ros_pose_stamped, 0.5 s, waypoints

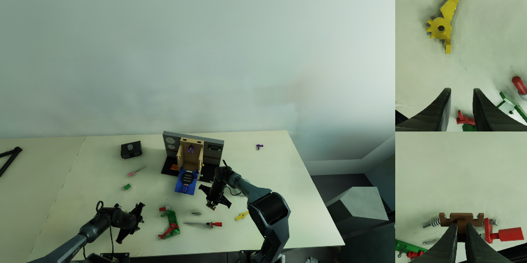R 230 -125 68, -27 20 -94, -58 -81 -1, 8. L 155 208 68, 10 -21 -97, 84 -50 20, 25. Camera -54 -41 936, 66 -3 -75, -3 -100 1
right_pose: {position: {x: 0.2300, y: -0.1250, z: 0.0678}, orientation: {x: -0.938, y: 0.299, z: 0.164, w: 0.056}}
right_gripper: {position: 0.0083}
left_pose: {position: {x: 0.1553, y: 0.2079, z: 0.0678}, orientation: {x: 0.866, y: 0.486, z: -0.007, w: 0.120}}
left_gripper: {position: 0.0246}

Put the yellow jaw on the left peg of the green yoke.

right_pose: {position: {x: 0.2298, y: -0.1250, z: 0.0677}, orientation: {x: -0.938, y: 0.299, z: 0.164, w: 0.056}}
right_gripper: {position: 0.0000}
left_pose: {position: {x: 0.1616, y: 0.2105, z: 0.0652}, orientation: {x: 0.983, y: 0.177, z: -0.013, w: 0.051}}
left_gripper: {position: 0.0258}
